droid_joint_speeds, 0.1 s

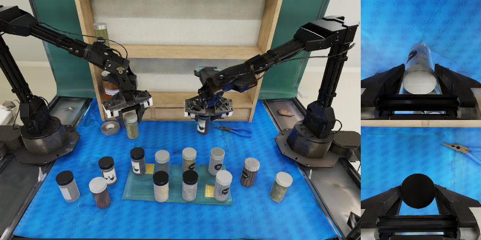R joints 11 10 16 -31 72 110, 34 -88 131, 50 2 -87, 4 -100 0, 42. L joints 1 -6 31 3 64 -119, 18 163 121, 5 0 -100, 49 -87 3, 43. Camera -621 5 603, 81 -1 -59, 0 -100 2

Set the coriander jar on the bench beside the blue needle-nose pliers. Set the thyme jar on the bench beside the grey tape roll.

[-0.08, 0.08, 0.01, -0.03, -0.10, 0.03, 0.49, 0.15, 0.01, -0.01, -0.03, -0.02, -0.57, 0.49]
